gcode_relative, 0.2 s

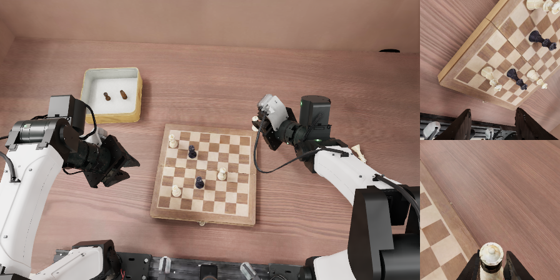R 395 -110 112, 55 61 -57, 78 -62 9, 15. L 213 199 171, 13 -46 -88, 66 -62 43, 36. Camera 2 -6 809, 42 3 -90, 7 -100 0

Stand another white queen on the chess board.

T1 G91 G1 X-5.1 Y17.2 Z-1.8 A3.7 B-1.5 C-0.5 S0.4
T2 G91 G1 X0.0 Y0.0 Z0.0 A0.0 B0.0 C0.0 S35.8
